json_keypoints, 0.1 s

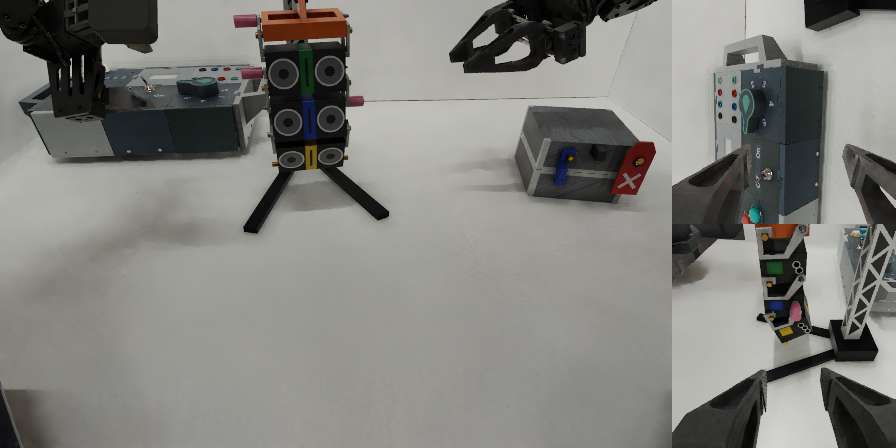R 394 -148 175, -16 92 -36, 99 17 -1, 35. L 377 238 167, 75 -28 -60, -63 -1 -78, 61. Camera -108 0 315, 79 2 -61, 1 -100 -2
{"right": {"points": [413.0, -258.7, 217.7, 366.7, -152.9, 175.0, 421.3, -143.6, 174.7]}, "left": {"points": [286.6, 271.4, 238.6, 351.1, 237.1, 135.1, 402.0, 238.1, 198.3]}}

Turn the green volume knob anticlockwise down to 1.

{"right": {"points": [412.4, -257.8, 222.0, 365.7, -152.2, 179.0, 420.7, -142.7, 178.7]}, "left": {"points": [325.0, 274.8, 259.8, 384.3, 273.6, 148.1, 439.1, 268.4, 205.8]}}
